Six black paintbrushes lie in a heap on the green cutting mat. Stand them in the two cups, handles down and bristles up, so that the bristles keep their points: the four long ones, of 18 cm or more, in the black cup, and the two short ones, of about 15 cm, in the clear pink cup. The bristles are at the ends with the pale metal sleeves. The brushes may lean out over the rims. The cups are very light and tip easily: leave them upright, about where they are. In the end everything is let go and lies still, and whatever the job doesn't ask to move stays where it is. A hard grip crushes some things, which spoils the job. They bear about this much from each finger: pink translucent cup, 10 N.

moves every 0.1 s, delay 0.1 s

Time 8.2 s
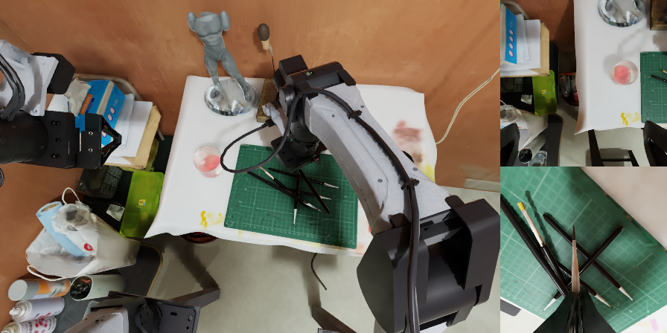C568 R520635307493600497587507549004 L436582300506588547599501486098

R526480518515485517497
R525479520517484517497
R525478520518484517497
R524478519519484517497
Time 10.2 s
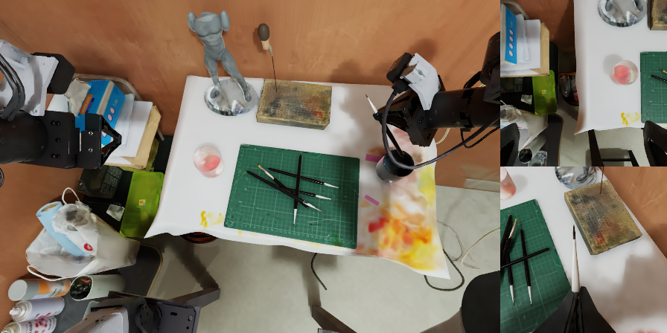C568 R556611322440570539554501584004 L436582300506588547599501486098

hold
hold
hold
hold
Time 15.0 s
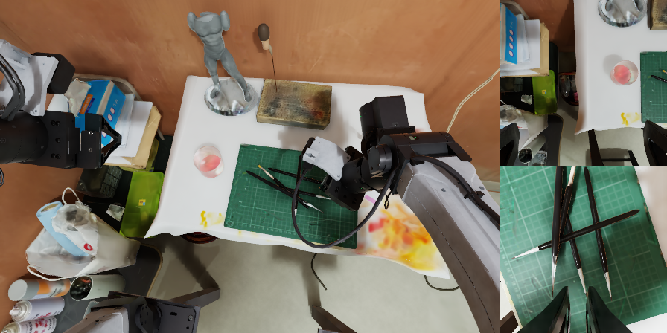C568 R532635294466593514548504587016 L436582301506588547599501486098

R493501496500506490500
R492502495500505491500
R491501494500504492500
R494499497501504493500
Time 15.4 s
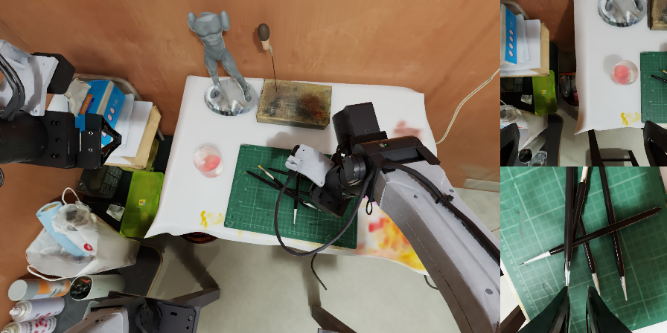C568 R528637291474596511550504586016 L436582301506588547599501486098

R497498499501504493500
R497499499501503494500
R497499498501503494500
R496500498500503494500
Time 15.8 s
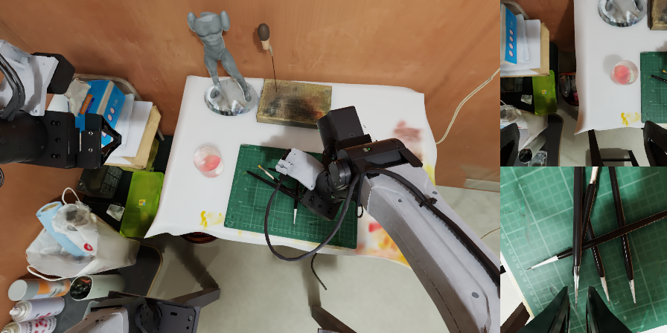C568 R525638290478597510551503586016 L436582301506588547599501486098

R497501497500503494500
R500500498500503495500
R502500499500502496500
R503500500500502496500
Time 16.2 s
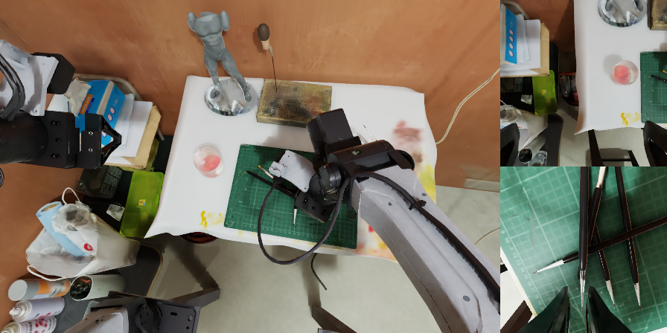C568 R523638289480597510552502586016 L436582301506588547599501486098

R503500500500502497500
R503499500500502497500
R503500500500502497500
R502499500500501497500
hold
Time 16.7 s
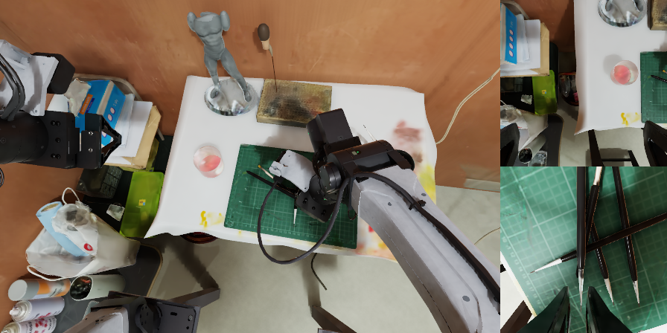C568 R524639289481598510553501585016 L436582301506588547599501486098

hold
R500499501
R500498502
R500498502
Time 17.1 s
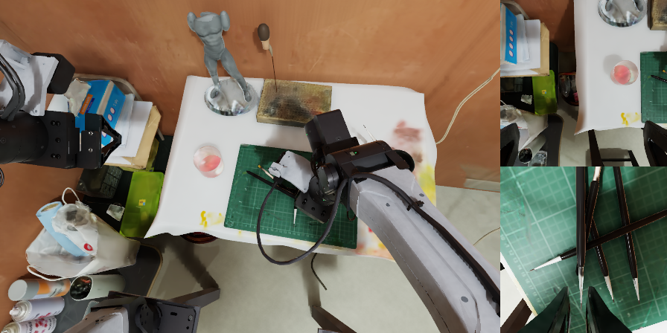C568 R524639289483598510553500585016 L436582301506588547599501486098

R499498502
R498508504
R496516506
R495521506
R495523505
R496521504
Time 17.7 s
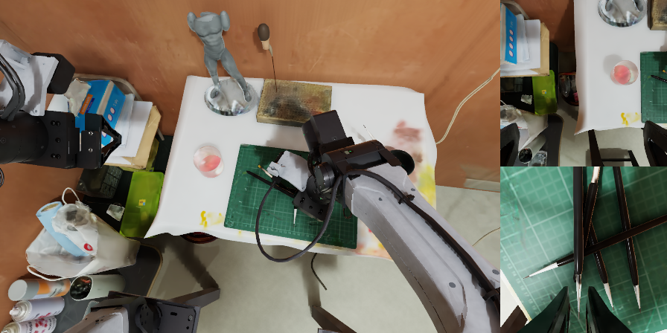C568 R524642290483598510553501585016 L436582301506588547599501486098

R497517503
R498515502
R498515500
R499515499
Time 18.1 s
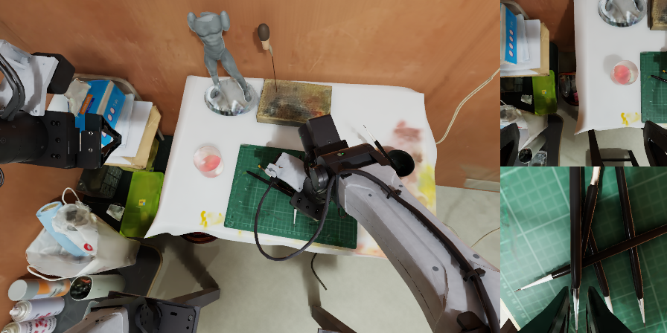C568 R523646291483598510553500585016 L436582301506588547599501486098

R499516498
R499515498
R499512498
R499509499
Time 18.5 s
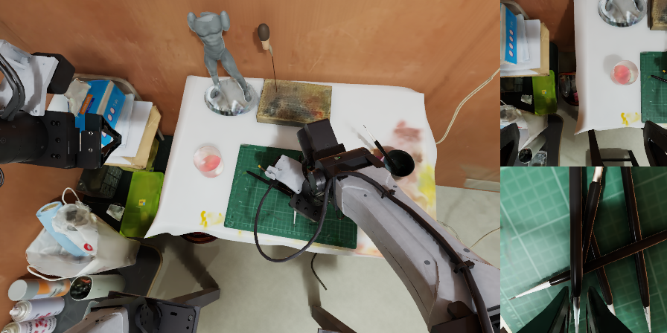C568 R522649291483598510553500585016 L436582301506588547599501486098

R500507499
R500506498
R500506497
R501506497
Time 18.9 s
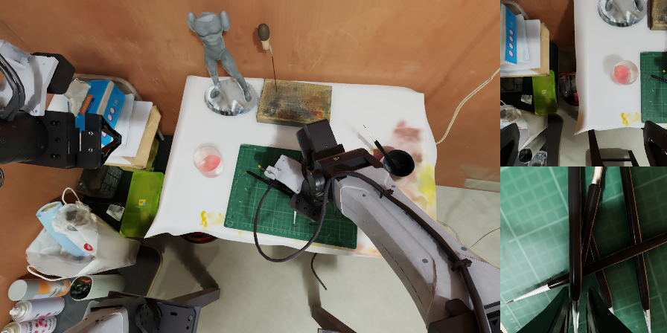C568 R522649292483598511553500585016 L436582301506588547599501486098

R501506498
R500504499
hold
hold
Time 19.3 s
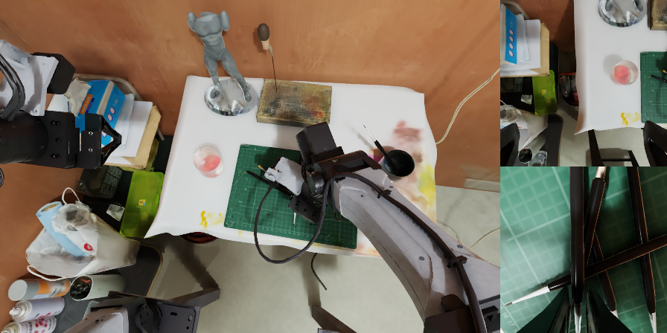C568 R522650291483598510553500585016 L436582301506588547599501486098

hold
hold
hold
R500500499500501500483
R500500499500501500483
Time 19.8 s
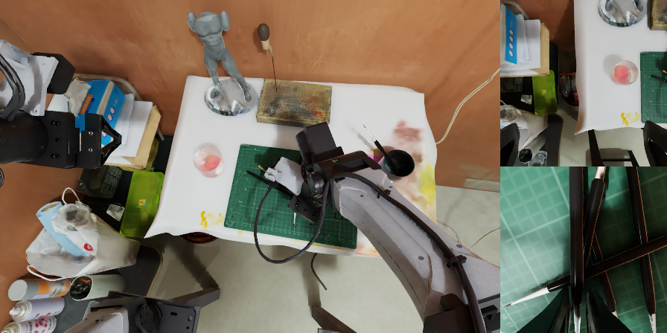C568 R522651291483598510553500585011 L436582301506588547599501486098

R500499500500500500495
hold
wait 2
R501489499
R501479499
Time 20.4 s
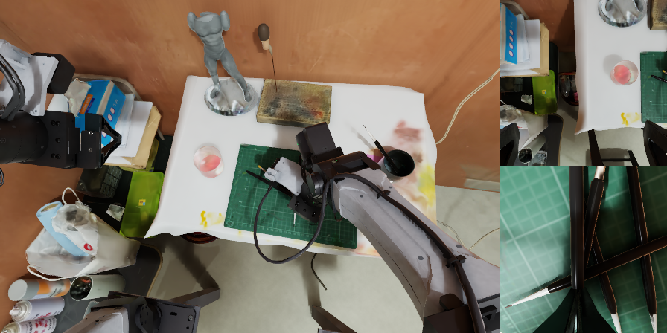C568 R522651291483598510553500585004 L436582301506588547599501486098

R511463502501498497497
R522449505502495494497
R538442508504491489497
R552444506503488485497
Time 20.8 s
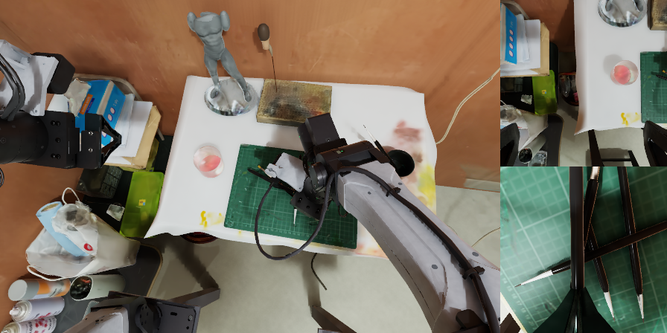C568 R525643292486599510552499586004 L436582301506588547599501486098

R562450501500486482497
R566454499498483480497
R568454499497482478497
R568454499496481478497
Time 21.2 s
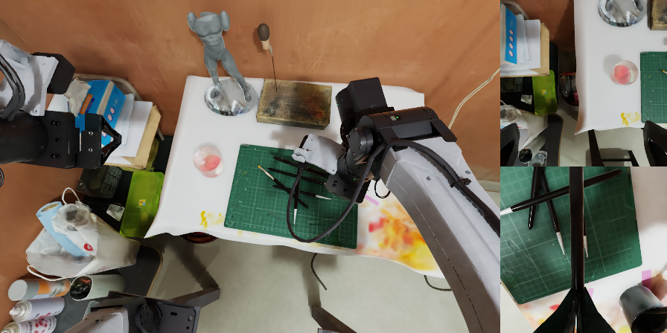C568 R542628296501599513543488590004 L436582301506588547599501486098

R568455499494480477497
R568458498492480477497
R568461498490480477497
R568462498489481477497
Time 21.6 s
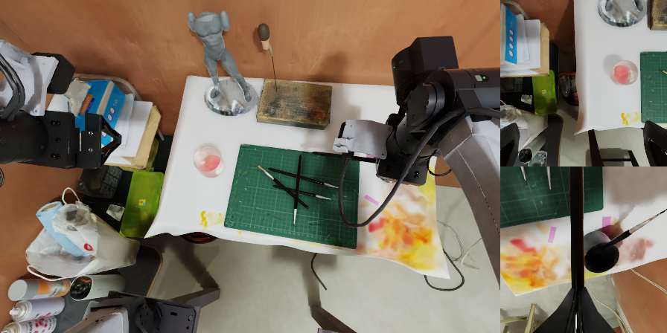C568 R563613299519597514526481595004 L436582301506588547599501486098

R561467501489482479497
R554472503490484481497
R545479504490485483497
R543485511490487484497
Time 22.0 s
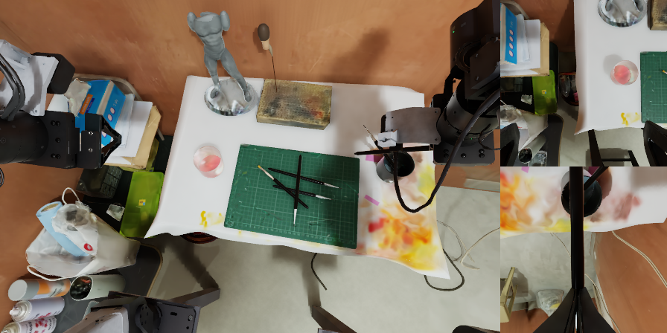C568 R580604302536592513510483598004 L436582301506588547599501486098

R542488517490487484497
R540491520491489484497
R534496519491490486497
R527498517493492488497
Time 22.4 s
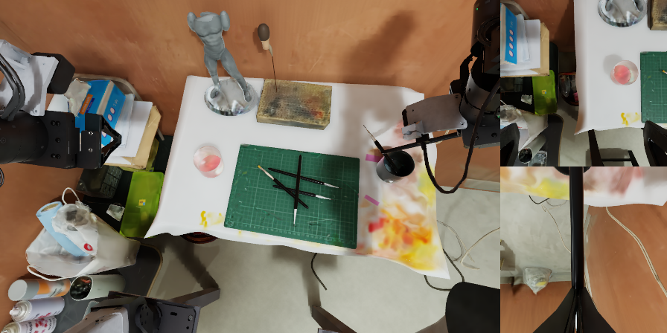C568 R591601308547588510497490599004 L436582301506588547599501486098

R523498516495494490497
R520498513496495491497
R518496512497496492497
R517496511498497493497
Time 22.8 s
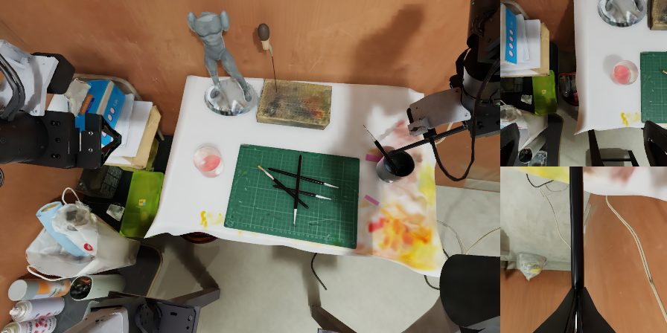C568 R596603313553585509491496599004 L436582301506588547599501486098

R516496510498498493497
R515497508498498494497
R515497508498498494497
R514497508498498494497
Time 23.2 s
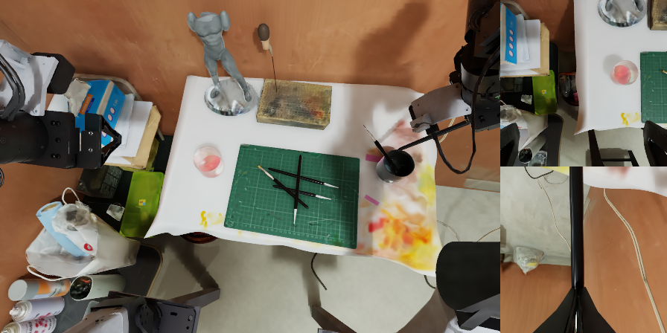C568 R598603316555583509488498599004 L436582301506588547599501486098

R513496506499499495497
R511496504499499496497
R510496502500499497497
R509496501500500497497
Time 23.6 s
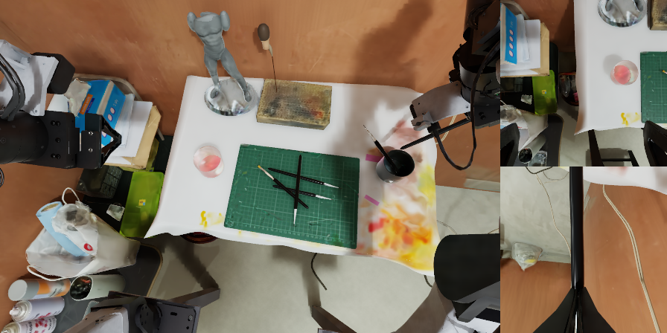C568 R599603317557582509487499599004 L436582301506588547599501486098

R509496501500500497497
R509496500499500497497
R507496500
R505498501
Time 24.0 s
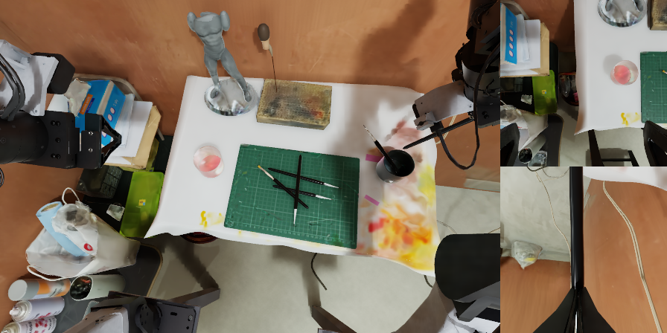C568 R600603317558581509487499599004 L436582301506588547599501486098

hold
hold
hold
hold
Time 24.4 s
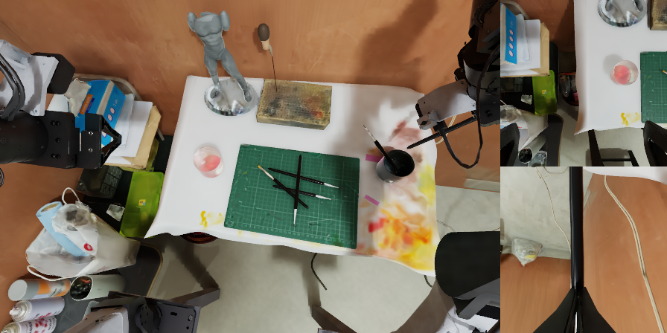C568 R601603318559580508486500599004 L436582301506588547599501486098

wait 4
R495514501
R491528503
R491527503
R489521503504501499497
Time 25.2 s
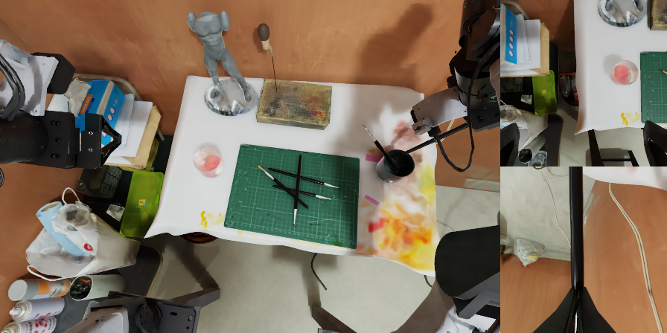C568 R601609317558581504486505599004 L436582301506588547599501486098

R488512505508501499497
R489510502507501499497
R490505501507501499497
R491500501508501499497
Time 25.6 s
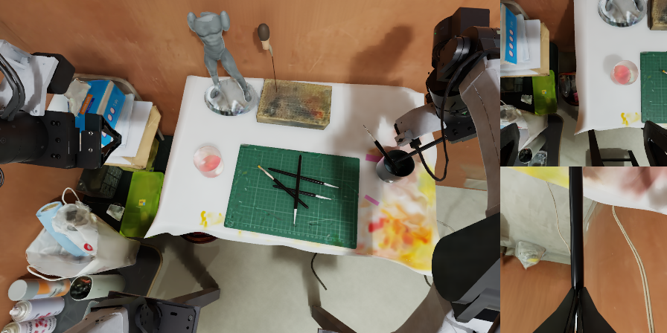C568 R598619317558581503486506599004 L436582301506588547599501486098

R491499499508501499497
R492496499507501499497
R493495499506501499497
R493495499506501499497
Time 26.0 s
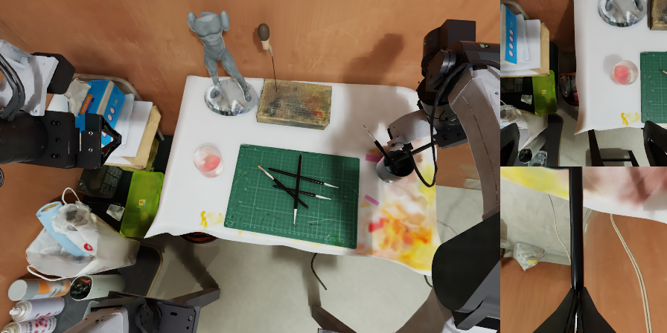C568 R597622317558581505486504599004 L436582301506588547599501486098

R493496498505501499497
R493495497505501499497
R493495497505501499497
R493497496505501500497
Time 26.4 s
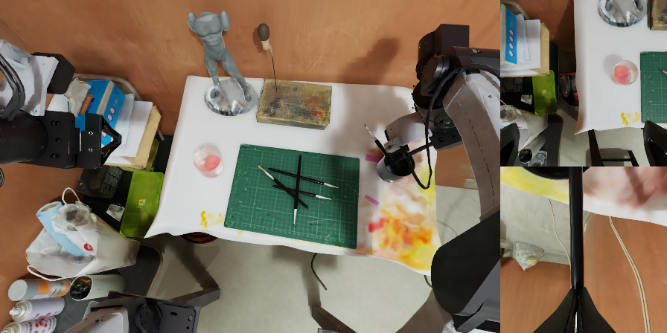C568 R596624317559580506486504599004 L436582301506588547599501486098

R493497497504501500514
R494497498504501501514
R494497498503501501511
R494497498503501501500
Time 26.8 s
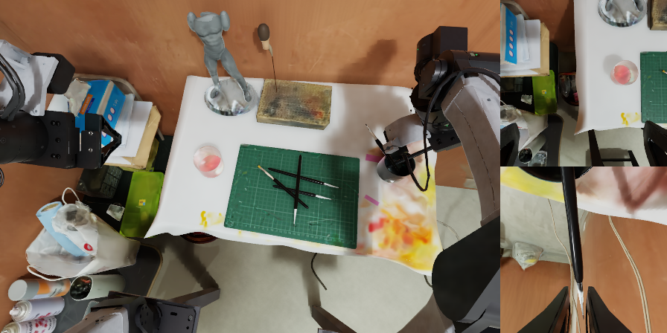C568 R596624317560580507486502599016 L436582301506588547599501486098

R494497497503501501500
R495496498503501501500
R497494499503500500500
R499494501
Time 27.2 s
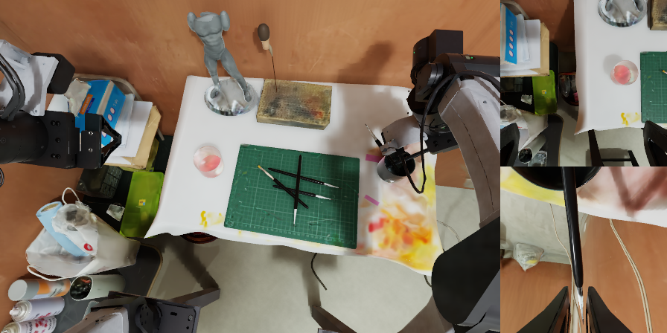C568 R595624316560580507487501599016 L436582301506588547599501486098

R499497500
hold
R499502500
R499502500
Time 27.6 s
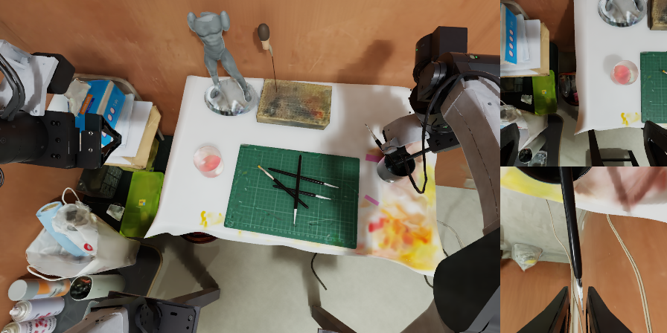C568 R594622316560580509487499599016 L436582301506588547599501486098

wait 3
R492495496502502502500
R484489492503504503500
R479488485507508505500
R477490479510511507500
R480497472513515509500
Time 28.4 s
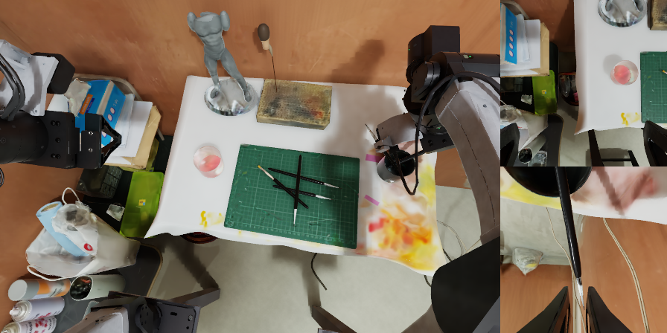C568 R590620315558581511490494599016 L436582301506588547599501486098

R481503471514518510500
R481507475516519511500
R480508480518520511500
R478508486518520512500
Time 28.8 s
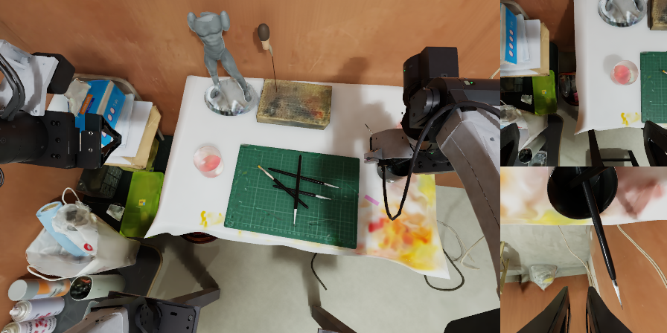C568 R584621304553584511507483598016 L436582301506588547599501486098

R476507490519521512500
R473508496518521512500
R470510498518522513500
R468510501517522513500
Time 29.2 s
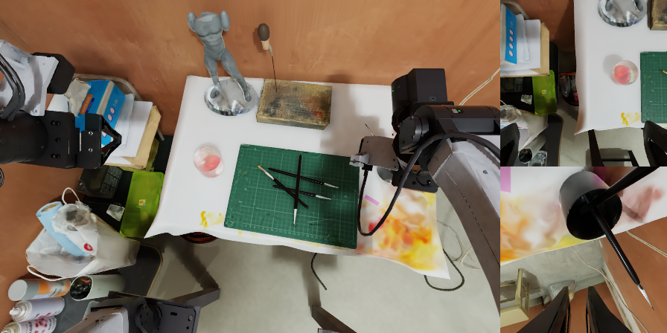C568 R576624299546587516527470591016 L436582301506588547599501486098

R468510502517523514500
R468509503517523514500
R468509503516524514500
R468509503516524515500
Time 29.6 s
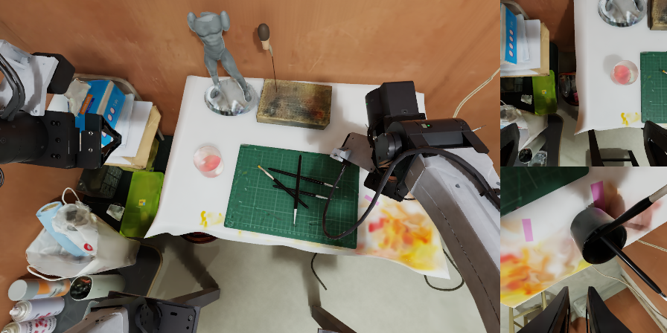C568 R566627298539590520547462580016 L436582301506588547599501486098

R468509504515524515500
R468510503515524516500
R468509504515525516500
R467509504514525516500
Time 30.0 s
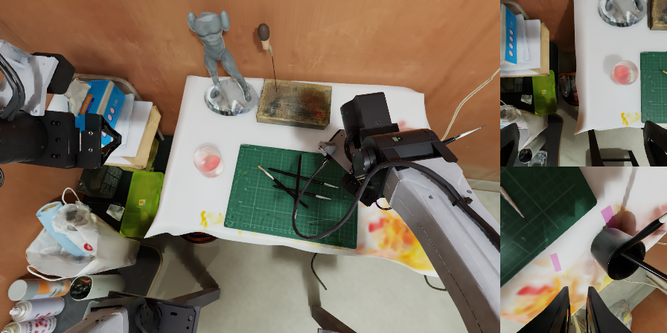C568 R556631297532592523567461563016 L436582301506588547599501486098

R467508505514525516500
R467508506514525516500
R467508505513525517500
R467507506513525517500
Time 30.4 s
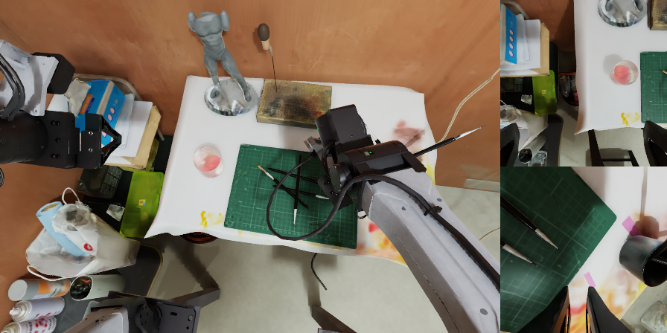C568 R545635296525593527583465543016 L436582301506588547599501486098

R467507506512525518500
R467507506512525518500
R466507506511525518500
R468507507511524518500
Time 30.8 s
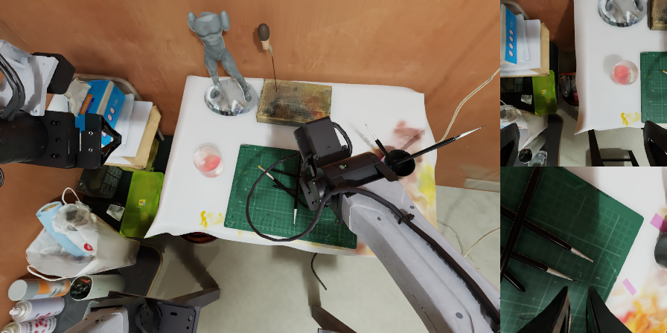C568 R535638296518594530594475522016 L436582301506588547599501486098

R471505508510522516500
R477505507508519514500
R484502508506514510500
R487503507505511509500
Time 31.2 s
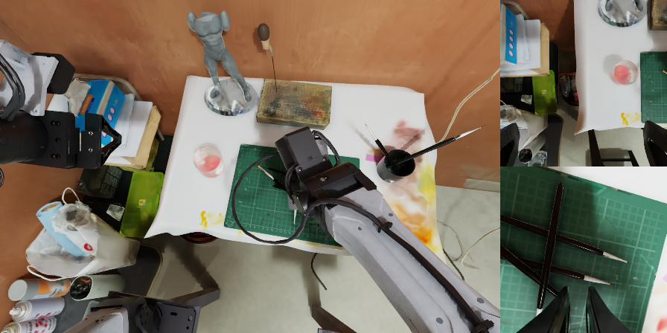C568 R527640296512593534599487502016 L436582301506588547599501486098

R488504506504510508500
R488505505503509507500
R487504505503508507500
R488504506503507506500
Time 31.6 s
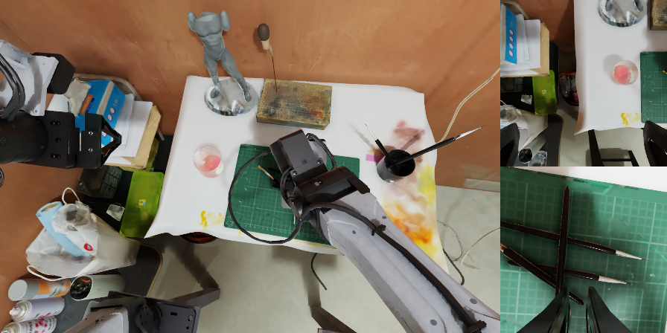C568 R524641296509593536600493494016 L436582301506588547599501486098

R489506505503507506500
R490506505502507505500
R493506505502505504500
R495504506501503503500
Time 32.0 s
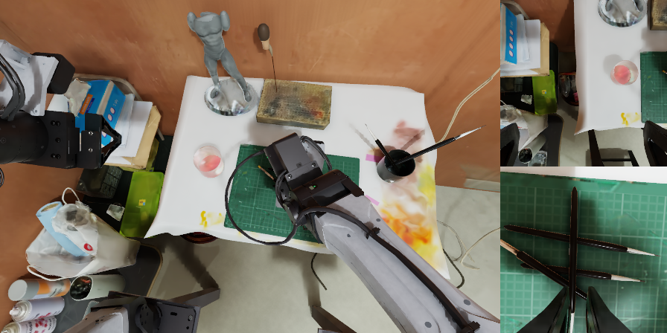C568 R521641296506593537599498488016 L436582301506588547599501486098

R497505505
R498505505
R498505505
R498505505
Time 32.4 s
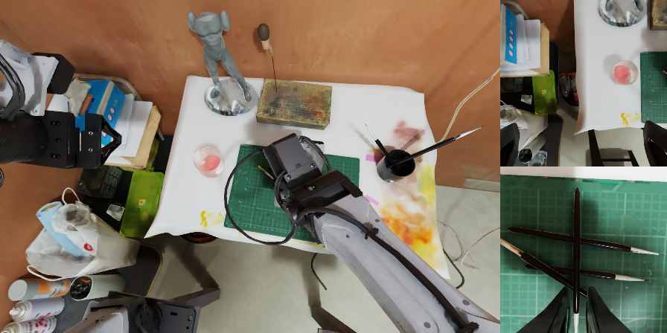C568 R521641296505592538599500487016 L436582301506588547599501486098

R499504504
R499503503
R499500502
hold
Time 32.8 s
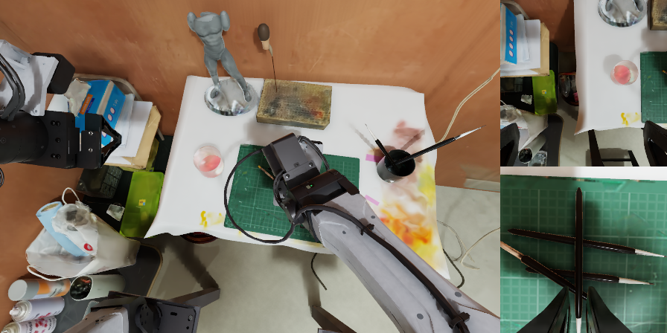C568 R520642297505593538599500486016 L436582301506588547599501486098

hold
hold
R501508506
R501515510501501500500
R501519513
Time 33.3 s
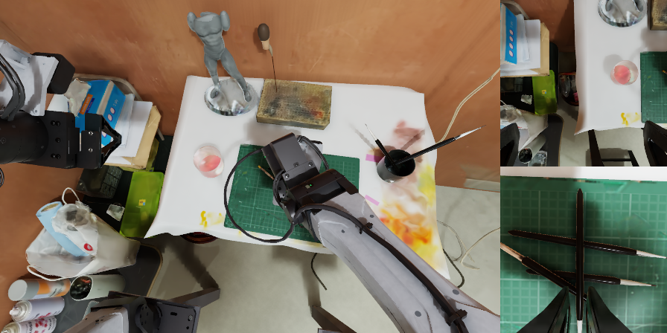C568 R520643298505593538599500486016 L436582301506588547599501486098

R502517512
R503514510
R502511507
R502511505
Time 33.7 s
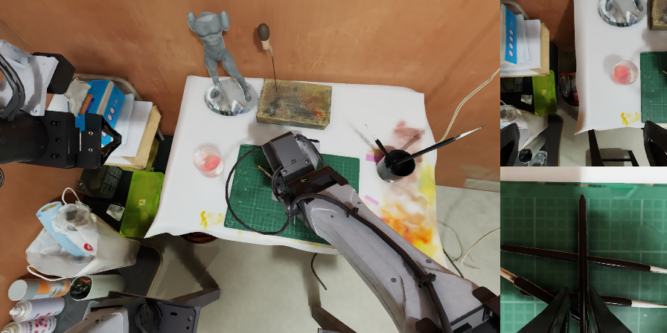C568 R520648301505592538599501484016 L436582301506588547599501486098

R503511502
R504511501
R505512500
R504510501
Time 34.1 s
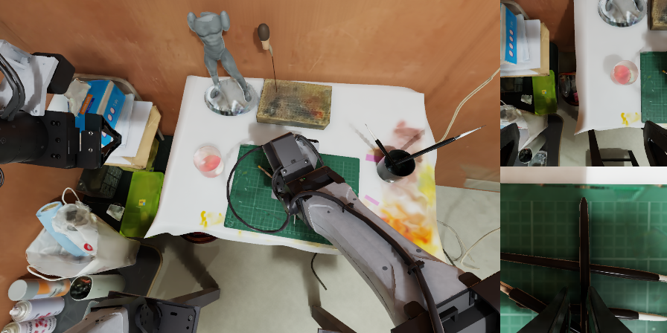C568 R519651303505592539599502484016 L436582301506588547599501486098

R504507500
R503505499
R503503498
R503503498
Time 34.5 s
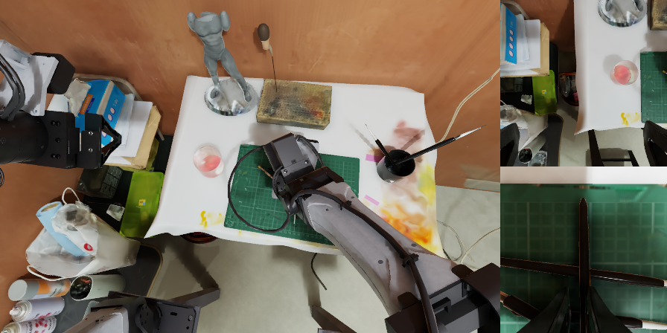C568 R520652303505592539599502484016 L436582301506588547599501486098

R504504497
R503503498
R502502498
hold
